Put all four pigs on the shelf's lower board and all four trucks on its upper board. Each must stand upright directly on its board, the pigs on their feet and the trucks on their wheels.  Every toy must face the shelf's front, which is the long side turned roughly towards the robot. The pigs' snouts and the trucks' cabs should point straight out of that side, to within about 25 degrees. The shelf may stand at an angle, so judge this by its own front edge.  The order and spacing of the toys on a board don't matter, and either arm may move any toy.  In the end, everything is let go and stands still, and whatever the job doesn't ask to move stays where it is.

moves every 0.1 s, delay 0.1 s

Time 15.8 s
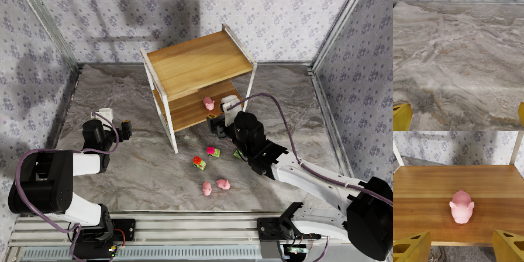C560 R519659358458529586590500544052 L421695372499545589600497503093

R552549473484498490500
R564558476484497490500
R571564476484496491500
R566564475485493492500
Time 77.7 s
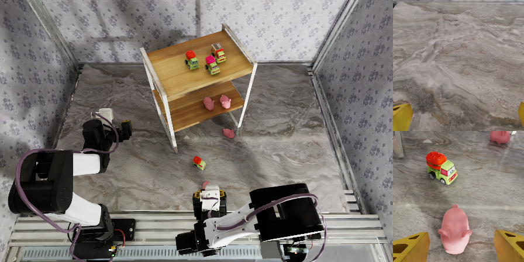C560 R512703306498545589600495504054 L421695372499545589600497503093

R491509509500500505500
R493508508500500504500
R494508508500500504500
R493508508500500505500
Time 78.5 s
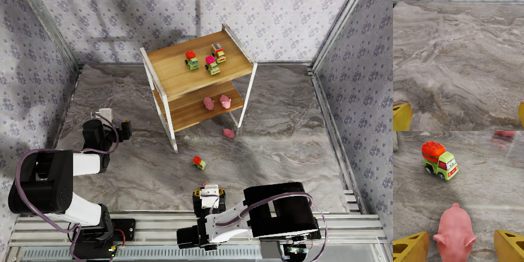C560 R511708308498545589600496505054 L421695372499545589600497503093

R493504506501501504500
R493501504501500505500
R492499504501500505500
R493499504500500505500
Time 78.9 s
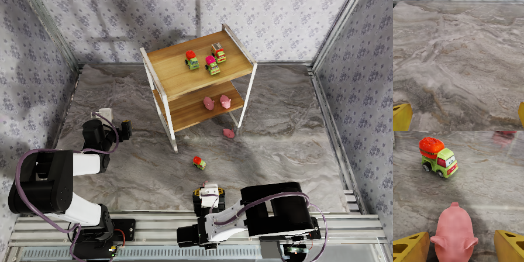C560 R511709309498545589600495505054 L421695372499545589600497503093

R494499504500501505500
R495499503500501504500
R496498502500501503500
R497499501
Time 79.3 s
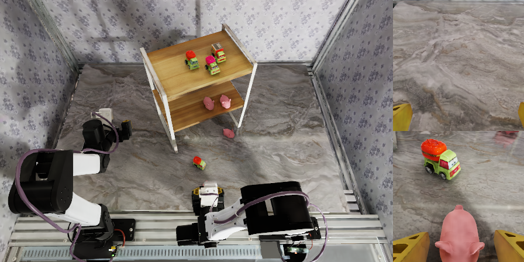C560 R510709310497545589600497504054 L421695372499545589600497503093

R498499501
R498499500
hold
hold
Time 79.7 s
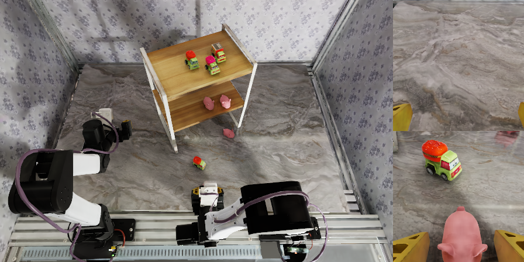C560 R510709310497545589600499504054 L421695372499545589600497503093

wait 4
R499499500500500501495
R499499500500500501495
R499499500500500500493
R500499500500500500493
R500499500500500500493
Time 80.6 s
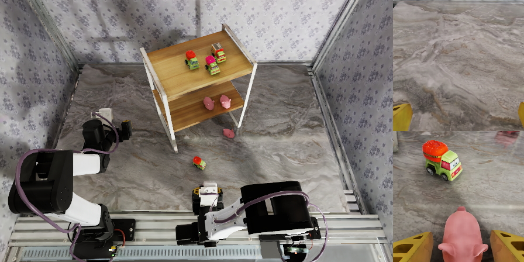C560 R510709310497545589600499504044 L421695372499545589600497503093

R500499500500500500493
R500499500500500500493
R500499500500500500493
R500499500500500500493
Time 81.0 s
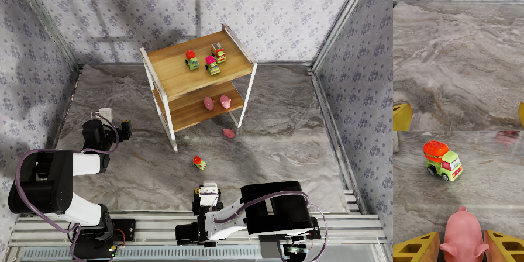C560 R510709310497545589600499504035 L421695372499545589600497503093

R500499500500500500493
R500499500500500500493
R500499500500500500493
R500499500500500500493
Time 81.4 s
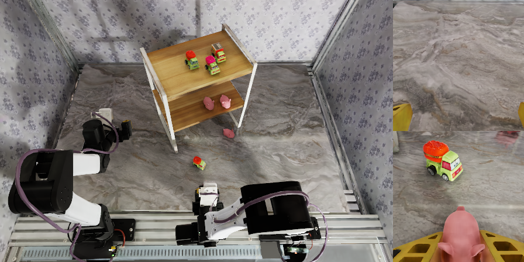C560 R510709310497545589600499504025 L421695372499545589600497503093

R501499500500500500493
R501499500500500500493
R500499500500500500495
R501500500500500500495
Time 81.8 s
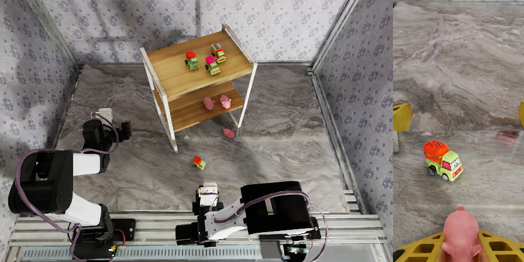C560 R510709310497545589600499504021 L421695372499545589600497503093

R501489499500500500506
R501478498
R500466497502496500500
R500459497503493501500
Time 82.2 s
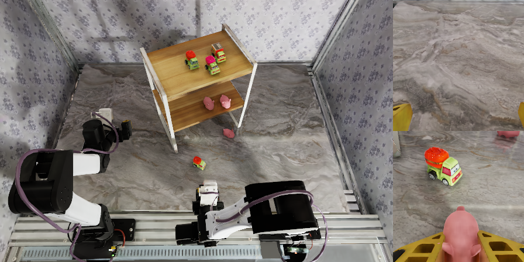C560 R510705310497545589600500504021 L421695372499545589600497503093

R501463500505487499500
R502471502507483496500
R499476509507483495500
R489474516506484497500
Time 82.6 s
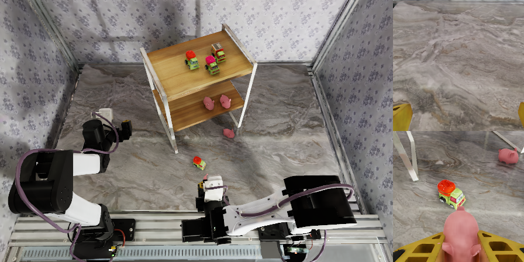C560 R511692311485541590599500516021 L421695372499545589600497503093

R481463528505487500500
R478456539504489501500
R474452546503487501500
R471451548502484500500
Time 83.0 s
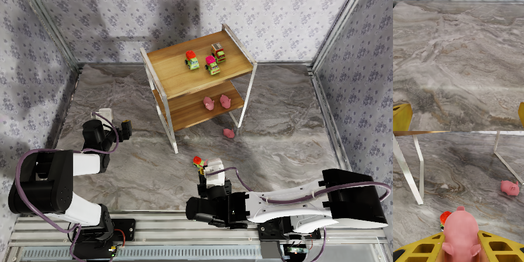C560 R510680322482537591598498521021 L421695372499545589600497503093

R467451544503482502500
R463450539504481505500
R464457528504481507500
R467464521504483507500
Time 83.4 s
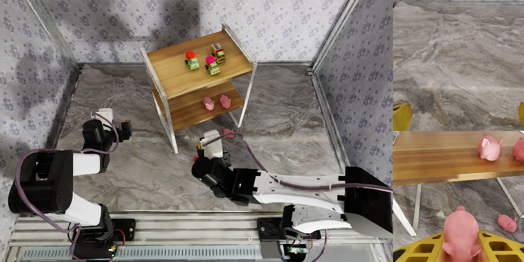C560 R508669337478537590596493526021 L421695372499545589600497503093

R471473510503486508500
R474478504503488509500
R477482500502490509500
R479483501502492510500
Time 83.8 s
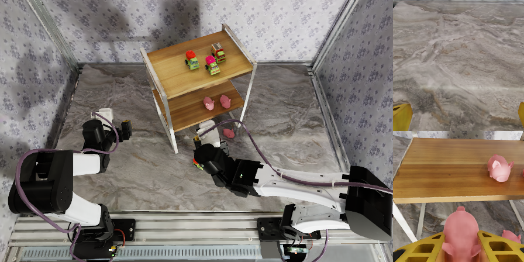C560 R506666341472538588594491533021 L421695372499545589600497503093

R481482501503493511500
R481482502503494511500
R483482502503495510500
R487484502503497509500
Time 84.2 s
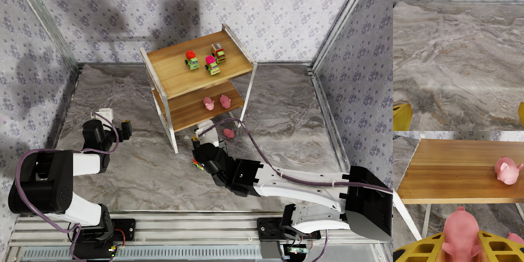C560 R503665341468537587593493537021 L421695372499545589600497503093

R491488502502498507500
R495493501501499505500
R497497501
hold
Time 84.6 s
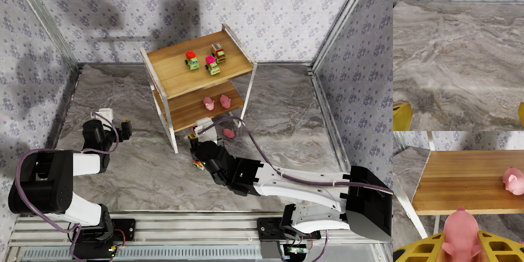C560 R501662341463533587592498540021 L421695372499545589600497503093

hold
hold
R501502500
hold
R501502500
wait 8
R497502508
R494503516
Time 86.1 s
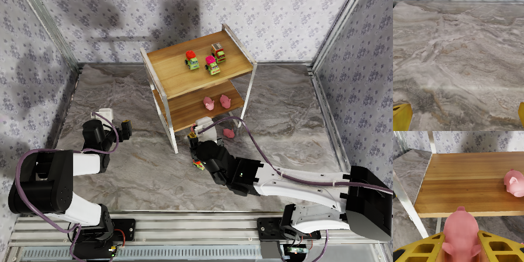C560 R500661341463533587592499540021 L421695372499545589600497503093

R488505528
R482505535501497500500
R480502531501496500500
R479499528502495501500
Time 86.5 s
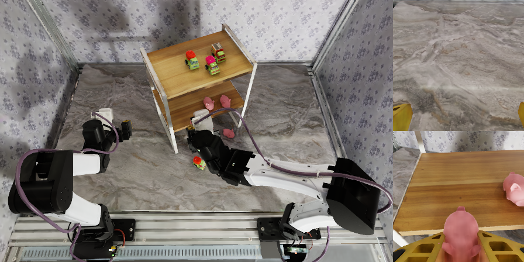C560 R499664351467535588593499536021 L421695372499545589600497503093

R479496524503494502500
R481496523503495502500
R484498518502496501500
R485499514502496501500
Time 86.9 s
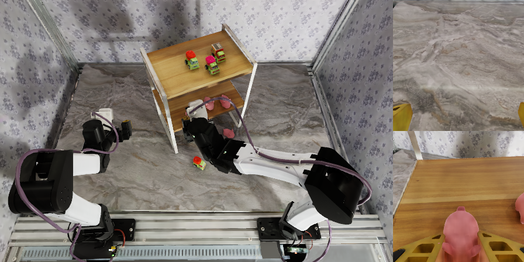C560 R495665359466535587593499537021 L421695372499545589600497503093

R487499511502496501500
R489501510502496500500
R490501509502497500500
R490500507502497500500
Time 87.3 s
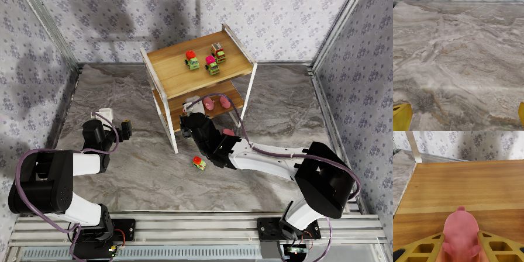C560 R493666364465535587593499538021 L421695372499545589600497503093

R491501505502497501500
R493503504502497501500
R494505504502497501500
R494505502502497500500
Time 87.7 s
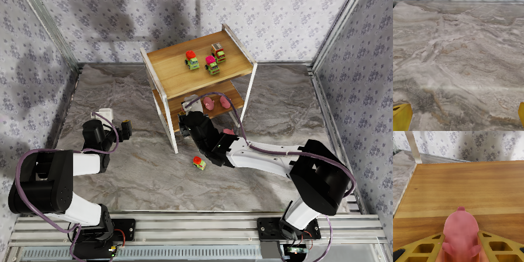C560 R492667365464534587593500538021 L421695372499545589600497503093

R495504501502497500500
R495503500502497499500
R496504499501497499500
R496505499
